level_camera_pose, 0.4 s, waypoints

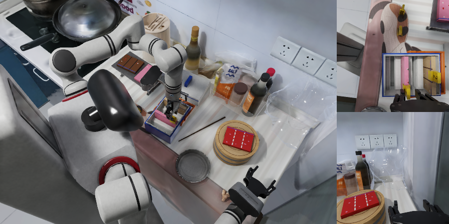R 325 844 269, 67 27 69, 71 3 -70, 63. L 14 854 529, 0 100 0, 52 0 85, 29. Camera 978, 0 84 54, 100 0 0
R581711317567527569571503430063 L504713382500600500552500585029

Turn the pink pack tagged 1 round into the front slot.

L504723382500600500552500585030
